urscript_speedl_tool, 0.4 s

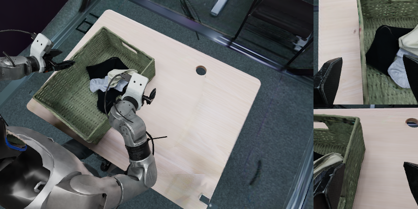R -43 610 279, 33 53 78, 90 7 -43, 65. L -327 610 390, 54 60 59, 75 -4 -66, 65. Camera 762, 0 94 33, 100 0 0

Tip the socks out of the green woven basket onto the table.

speedl(in_tool([-0.004, -0.036, 0.024, -0.13, 0.00, 0.03]), a=5) # right
rq_move(56) # right
speedl(in_tool([0.007, -0.005, 0.028, 0.05, -0.04, -0.03]), a=5) # left
rq_move(55) # left
